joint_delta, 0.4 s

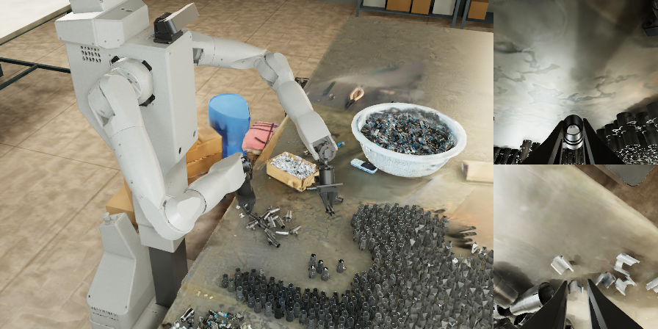R joints -46 -31 92 109 59 36 77, 356 35 17, 12 1 -99, -51 86 -5, 20. L joints 66 42 -96 -80 -124 -37 -19, 649 129 48, 23 -36 -90, 86 51 1, 19. Camera 899 -1446 1310, -29 77 -56, 94 35 0

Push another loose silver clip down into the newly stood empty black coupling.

R503500502496505501495495 L497501500499502499504497
